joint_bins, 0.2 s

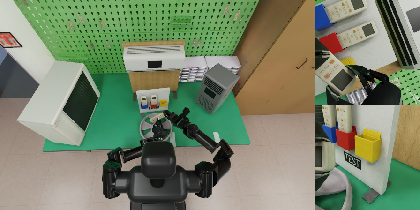R joints -36 -43 59 -98 -138 -1 -25, 560 -68 170, 63 59 -50, -31 -40 -87, 46. L joints -28 19 -77 -84 17 4 67, 515 -7 162, 99 -4 13, 2 -92 -40, 0. Camera -94 -1 1394, 52 0 -86, 0 -100 0

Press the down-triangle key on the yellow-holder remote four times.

128 128 128 128 128 128 128 11 127 126 128 136 128 123 126 0
